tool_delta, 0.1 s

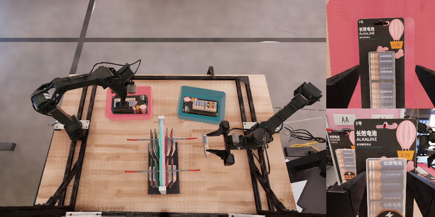R 173 794 215, -100 0 0, 0 -1 100, 56. L -196 928 489, 26 96 1, 2 1 -100, 79. Camera 1026, -1 91 42, 100 1 0

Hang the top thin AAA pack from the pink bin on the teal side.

R501499504501500500459 L498496501499497500501
